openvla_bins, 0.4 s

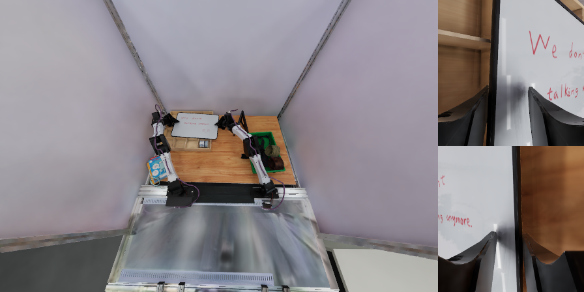R -20 -198 1161, -53 -29 80, 66 44 60, 29. L -402 -229 1172, 47 -40 79, 72 -34 -61, 37. Camera 953, -1 -51 -86

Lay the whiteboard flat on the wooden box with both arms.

128 127 128 128 129 128 164 127 129 128 128 128 128 160
